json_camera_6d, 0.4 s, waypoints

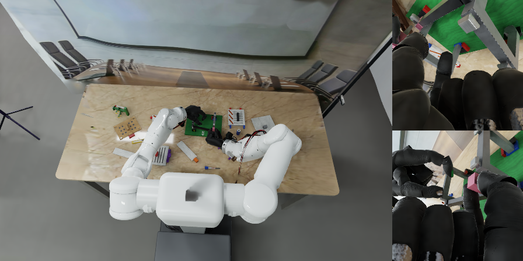R 101 -3 1384, 7 -54 84, 100 3 -7, 10, tips 14 -135 183, 14 -155 183, -3 -130 114, 11 -124 105, 25 -126 96. L 36 -50 1388, 58 68 45, 40 -72 57, 25, tips -14 140 200, -14 163 188, -25 138 99, -4 131 97, 12 130 94. Camera 1308, -1 -47 -88
{"right": {"position": [0.101, -0.003, 1.384], "rotation": [-0.007, -0.843, -0.538, 0.997, 0.034, -0.065], "gripper": 0.010, "thumb": [0.014, -0.135, 0.183], "index": [0.014, -0.155, 0.183], "middle": [-0.003, -0.130, 0.114], "ring": [0.011, -0.124, 0.105], "little": [0.025, -0.126, 0.096]}, "left": {"position": [0.036, -0.050, 1.388], "rotation": [-0.710, 0.150, 0.688, 0.401, -0.717, 0.570], "gripper": 0.025, "thumb": [-0.014, 0.140, 0.200], "index": [-0.014, 0.163, 0.188], "middle": [-0.025, 0.138, 0.099], "ring": [-0.004, 0.131, 0.097], "little": [0.012, 0.130, 0.094]}}

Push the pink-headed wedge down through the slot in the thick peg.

{"right": {"position": [0.101, -0.001, 1.388], "rotation": [0.006, -0.856, -0.516, 0.997, 0.044, -0.062], "gripper": 0.000, "thumb": [0.014, -0.135, 0.183], "index": [0.014, -0.156, 0.184], "middle": [-0.003, -0.130, 0.114], "ring": [0.011, -0.124, 0.105], "little": [0.025, -0.127, 0.096]}, "left": {"position": [0.036, -0.050, 1.388], "rotation": [-0.710, 0.150, 0.688, 0.402, -0.716, 0.571], "gripper": 0.028, "thumb": [-0.014, 0.140, 0.200], "index": [-0.013, 0.162, 0.187], "middle": [-0.025, 0.138, 0.099], "ring": [-0.004, 0.131, 0.097], "little": [0.012, 0.130, 0.094]}}
